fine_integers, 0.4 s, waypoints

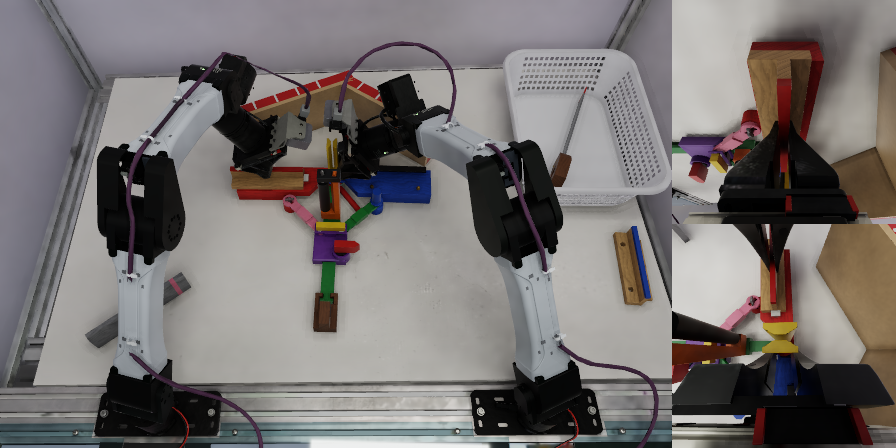R 447 11 52, 5 86 -51, 100 -5 1, 22. L 439 145 63, -1 -48 -88, 100 -3 1, 8. Camera -177 -14 929, 50 3 -87, 0 -100 -3
44699,1060,5203,-16383,-15614,-9416,2169,43894,14460,6255,19693,19089,-4961,794

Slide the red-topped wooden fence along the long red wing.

44718,1074,5196,-16373,-15620,-9433,0,43815,13655,6544,19574,18928,-5104,0
